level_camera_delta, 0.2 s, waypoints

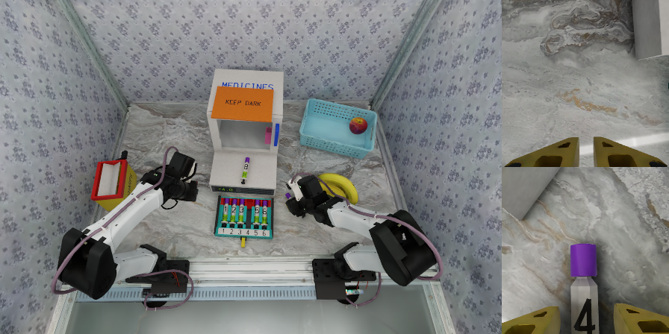R 161 951 405, -28 84 47, 86 0 52, 29. L -218 867 406, 4 93 36, 99 1 -15, 6. Camera 978, 0 86 50, 100 0 0

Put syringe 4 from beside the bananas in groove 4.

R503511492498499499501 L466471500498508500494
